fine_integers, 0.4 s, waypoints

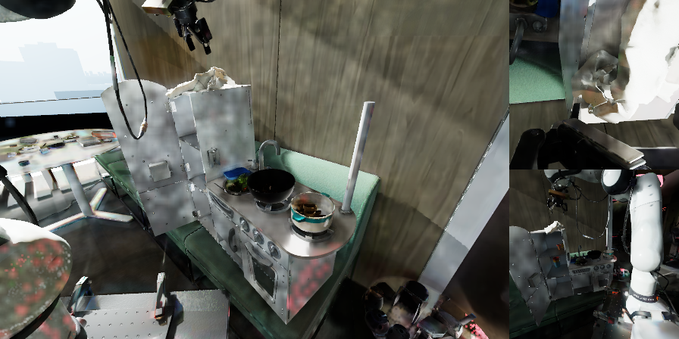R 690 -152 521, 46 -20 -87, 64 75 17, 89. Camera -157 -331 460, 90 -2 -44, -2 -100 0
68971,-15162,52110,9616,24402,-229,8900

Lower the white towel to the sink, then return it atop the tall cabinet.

73015,-16365,43736,9615,24358,-214,8900
